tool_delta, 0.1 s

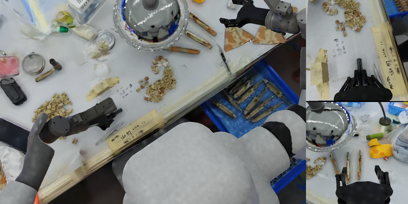R 244 928 465, -69 57 45, 55 2 83, 72. L -145 1093 156, 55 78 29, 47 0 -88, 11. Camera 1121, 0 98 18, 100 0 0

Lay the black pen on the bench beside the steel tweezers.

L495501504499500502489
